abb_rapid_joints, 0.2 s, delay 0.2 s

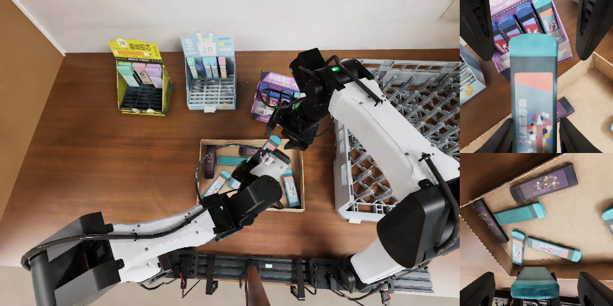R joints 21 104 91 -70 -22 48, 316 -56 171, -3 40 -91, -43 -83 -35, 60. L joints -62 84 35 15 -39 2, 273 -19 140, 87 -25 -43, -42 -82 -37, 30. Camera 40 10 750, 37 9 -93, 5 -100 -7
T_ROB_R: MoveAbsJ [21.4,104.3,91.4,-70.4,-22.3,47.8], vmax, fine, tool0;
T_ROB_R: g_MoveTo 60.4;
T_ROB_L: MoveAbsJ [-61.8,83.5,34.7,15.1,-39.1,1.7], vmax, fine, tool0;
T_ROB_L: g_MoveTo 29.6;

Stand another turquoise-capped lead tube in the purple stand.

T_ROB_R: MoveAbsJ [21.5,104.3,91.3,-70.2,-22.2,47.8], vmax, fine, tool0;
T_ROB_R: g_MoveTo 21.8;
T_ROB_L: MoveAbsJ [-61.6,83.5,34.9,15.0,-38.8,1.5], vmax, fine, tool0;
T_ROB_L: g_MoveTo 21.8;
